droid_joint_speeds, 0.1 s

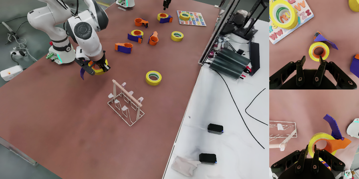R joints -24 -3 2 -135 18 118 72, 430 -624 206, -10 31 -94, -96 22 17, 27. L joints -14 5 15 -148 -7 151 17, 444 545 105, 0 -3 -100, -16 -99 3, 61. Camera 851 -1134 873, -22 55 -80, 89 45 6

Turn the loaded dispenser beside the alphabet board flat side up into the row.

[-0.18, 0.09, -0.10, -0.07, -0.65, 0.49, 0.37, 1.00, 0.00, 0.00, 0.00, 0.01, -0.02, -0.02, 0.05, 0.32]
